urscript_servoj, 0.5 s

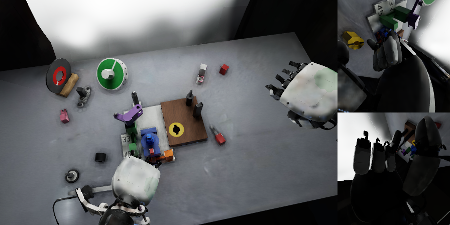R joints -54 -23 46 -13 40 -66, 412 -287 191, 11 29 -95, -79 -55 -26, 34, tips 43 104 69, 46 44 74, 27 74 4, 40 74 -9, 51 73 -27. L joints 49 -68 29 -65 -59 148, 297 88 56, -16 -31 -94, 89 -46 1, 40, tips 35 -106 71, 35 -40 72, 12 -75 5, 24 -77 -10, 38 -77 -26. Camera 224 18 640, 42 -7 -90, -16 -99 0
servoj([-0.9398, -0.3972, 0.7945, -0.2326, 0.6994, -1.1448]) # right
rq_move(164) # right
set_thumb([0.043, 0.104, 0.069]) # right
set_index([0.046, 0.044, 0.074]) # right
set_middle([0.027, 0.074, 0.004]) # right
set_ring([0.040, 0.074, -0.009]) # right
set_little([0.051, 0.073, -0.027]) # right
servoj([0.8466, -1.1817, 0.5095, -1.1425, -1.0341, 2.5838]) # left
rq_move(148) # left
set_thumb([0.035, -0.106, 0.071]) # left
set_index([0.035, -0.040, 0.072]) # left
set_middle([0.012, -0.075, 0.005]) # left
set_ring([0.024, -0.077, -0.010]) # left
set_little([0.038, -0.077, -0.026]) # left

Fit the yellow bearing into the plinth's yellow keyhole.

rq_move(148) # right
set_thumb([0.043, 0.103, 0.069]) # right
set_index([0.046, 0.045, 0.074]) # right
servoj([0.8953, -1.2472, 0.5630, -1.0957, -1.0647, 2.5522]) # left
rq_move(131) # left
set_index([0.035, -0.041, 0.072]) # left
